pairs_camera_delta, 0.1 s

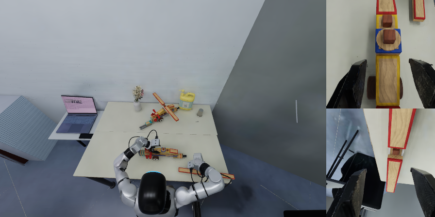R 286 447 884, 36 76 54, 14 -61 78, 51. L -31 309 936, 71 48 51, -4 76 -65, 51. Camera 1066, -1 -65 -76

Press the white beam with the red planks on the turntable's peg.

R: position x=+11 y=+2 z=-4 rotation rx=-3.2 ry=-7.3 rz=+6.9 grip=+1 | L: position x=+0 y=+0 z=+0 rotation rx=-0.1 ry=+0.0 rz=+0.0 grip=+1
